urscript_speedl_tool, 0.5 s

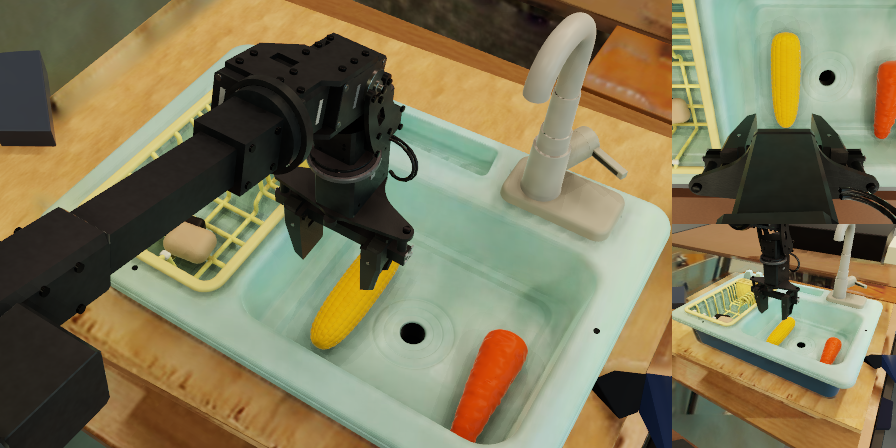R 3 467 354, -1 100 1, 84 1 -54, 47. Camera 556, 0 78 63, 100 0 0

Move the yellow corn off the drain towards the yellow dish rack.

speedl(in_tool([-0.001, 0.000, 0.001, 0.00, 0.00, 0.00]), a=5)
rq_move(40)
